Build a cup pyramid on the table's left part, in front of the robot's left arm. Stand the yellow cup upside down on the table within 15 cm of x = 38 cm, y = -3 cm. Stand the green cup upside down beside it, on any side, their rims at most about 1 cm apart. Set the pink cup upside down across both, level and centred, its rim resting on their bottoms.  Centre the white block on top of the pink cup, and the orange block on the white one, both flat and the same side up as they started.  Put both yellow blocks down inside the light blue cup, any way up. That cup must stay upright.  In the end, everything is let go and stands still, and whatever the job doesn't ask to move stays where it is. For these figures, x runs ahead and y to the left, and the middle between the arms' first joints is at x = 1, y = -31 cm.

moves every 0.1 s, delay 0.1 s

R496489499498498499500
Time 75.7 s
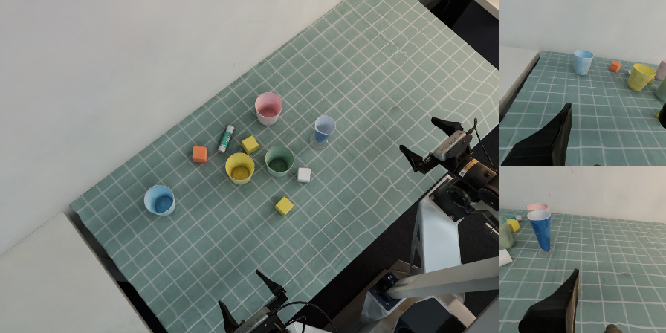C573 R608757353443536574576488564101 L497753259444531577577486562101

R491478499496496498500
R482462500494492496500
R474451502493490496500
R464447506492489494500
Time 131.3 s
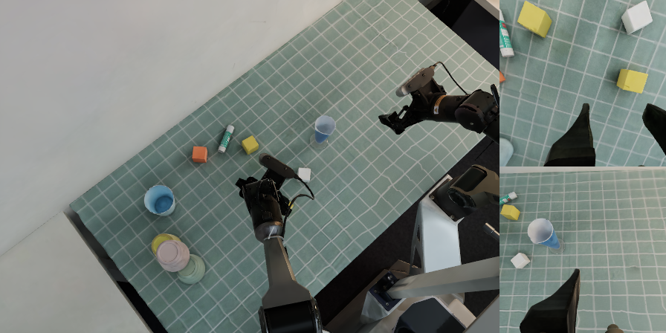C573 R592744366463583542575500566100 L513767312509598518584502446063

L516508499498508499500
L514506499498506499500
L512506499499506499500
L512506499499506498500
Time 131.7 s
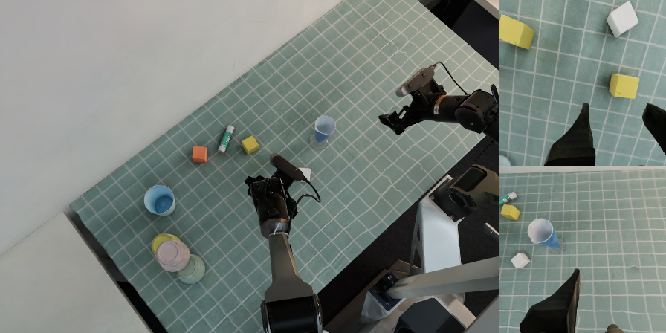C573 R592744366463583542575500566100 L518769313511598515579501439063

L512506498499506498500
L513506498498506498500
L513506498498506499500
L511505498498505499500
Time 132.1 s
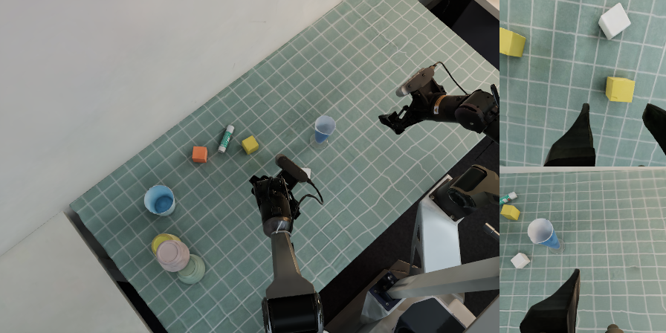C573 R592744366463583542575500566100 L520771313512598514576500435063

L508503498499503499500
L505502499
L504501499
L504501498
L504501498
L504501498
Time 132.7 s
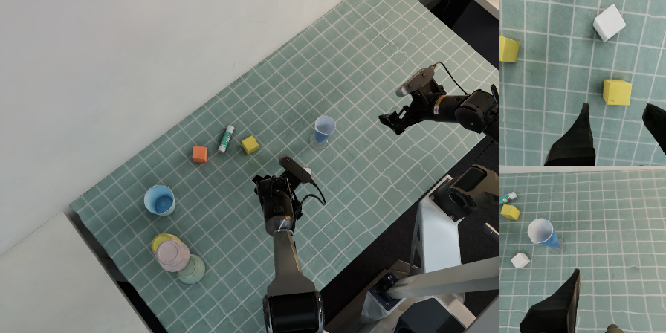C573 R592744366463583542575500566100 L522772313512598513574500433063

L503501499
L502501499
hold
hold
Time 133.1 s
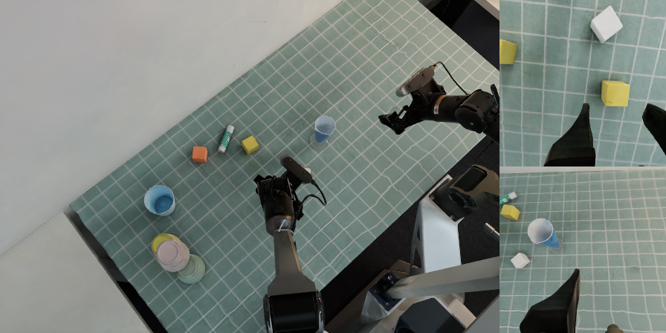C573 R592744366463583542575500566100 L523772313513598513574499433063

hold
L506512497499501500500
L511523495499502499500
L510531497
L506531501501502500500
L503524504
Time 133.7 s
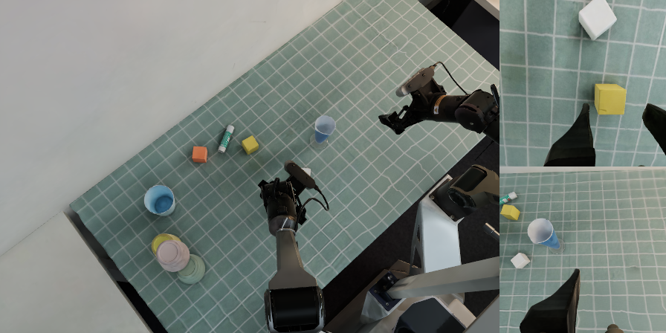C573 R592744366463583542575500566100 L526781310514598510572497431063

L501518504
L500509504
L500503503
L500500503
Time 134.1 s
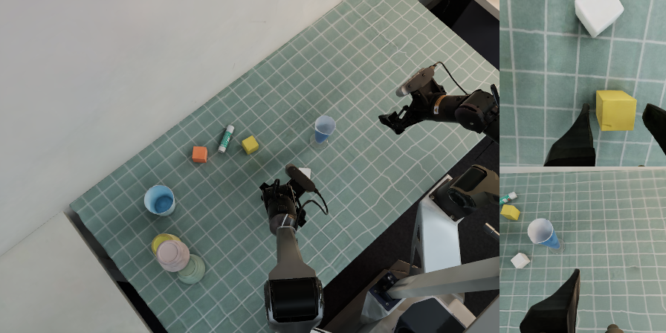C573 R592744366463583542575500566100 L526785311514598511572497430063

L500500502
L499500502501500500460
L499500502501500500460
L499500502501500500460
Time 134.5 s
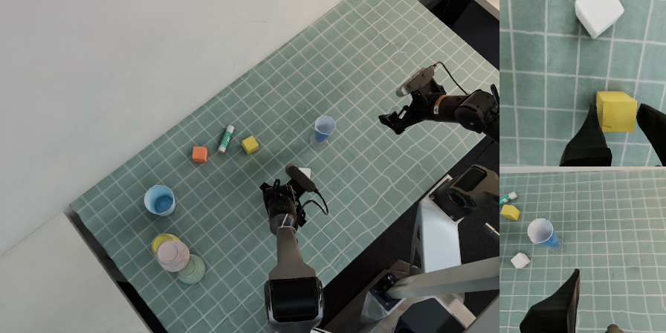C573 R592744366463583542575500566100 L526785311514598511572498430039

L499500501501500500471
L499500501500500500473
L499500500500500500473
L499500500500499500473
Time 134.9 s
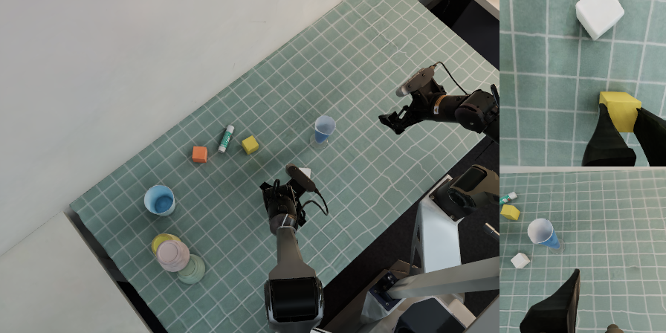C573 R592744366463583542575500566100 L526785311514598512571498430028

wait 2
L500490501
L500480501
L493467504500496500490
L487456506501493500490
L475459510502486501490
L466466512502481501490
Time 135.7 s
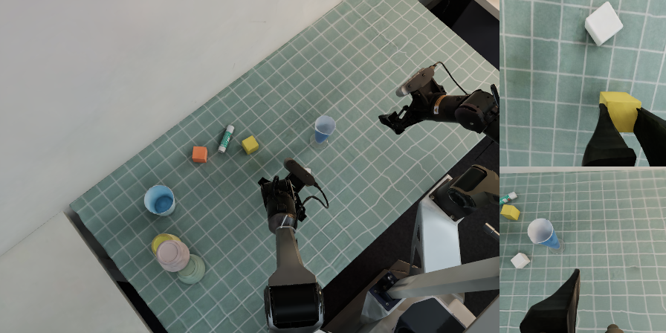C573 R592744366463583542575500566100 L525777313514598513575498434028

L471478509501484501490
L469482508501483501490
L465484508501481501490
L473487506501484501490
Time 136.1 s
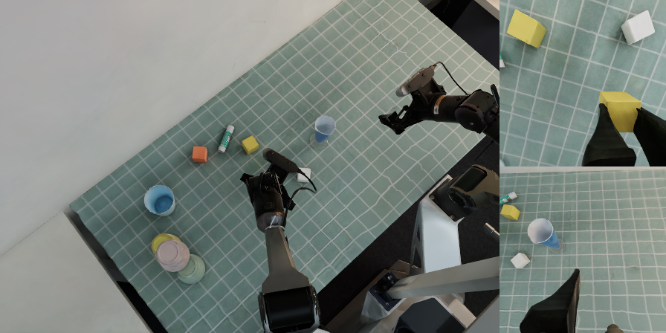C573 R592744366463583542575500566100 L514770317511598518586499449028

L469488506501483501490
L465488506501481501490
L472490505500485501490
L467489504501483501490
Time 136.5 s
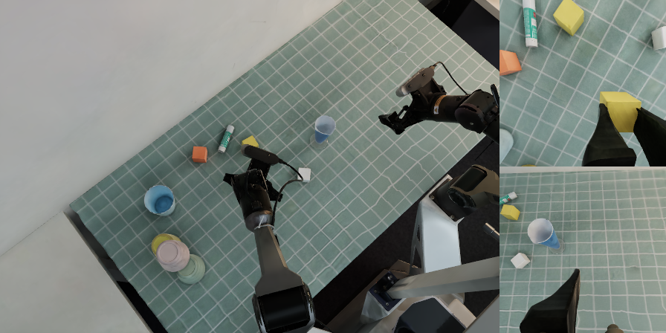C573 R592744366463583542575500566100 L504767319507598521595500467027

L464488503501481501490
L471490502501485500490
L467489501501483501490
L463488500501481501490
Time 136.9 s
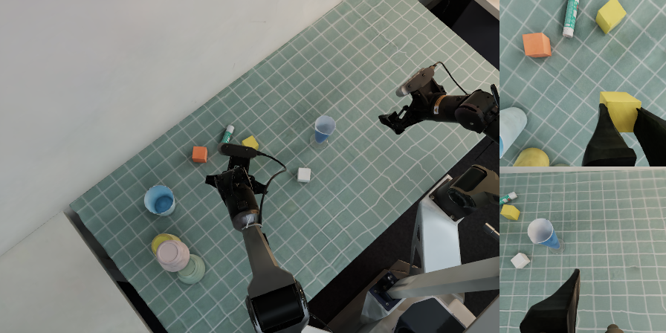C573 R592744366463583542575500566100 L494764321502597524599501486027

L470489500501484500490
L467488498501483500490
L463487496501481501490
L470489497501484501490
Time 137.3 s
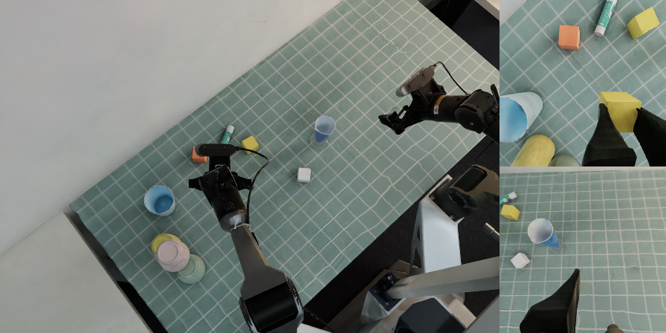C573 R592744366463583542575500566100 L484761321498597526600501504027

L467488495501483501490
L463487494502481501490
L470489494502484501490
L467488492502483501490
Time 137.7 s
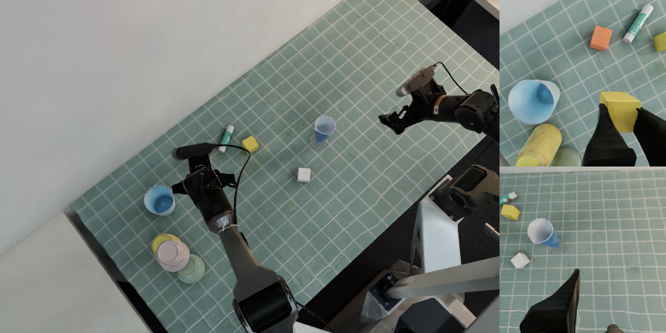C573 R592744366463583542575500566100 L473758320492596527597501524027

L463487490502481501490
L469488492502484501490
L466487490502483501490
L465487488502482501490
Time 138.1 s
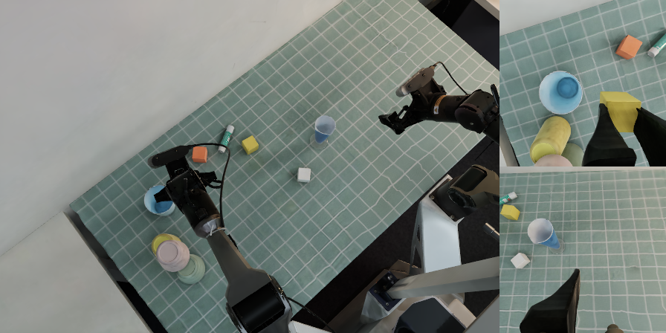C573 R592744366463583542575500566100 L463755317487595528591501541027

L470489489502484501490
L471494488500484500490
L474499488499486499490
L476502489499487499490
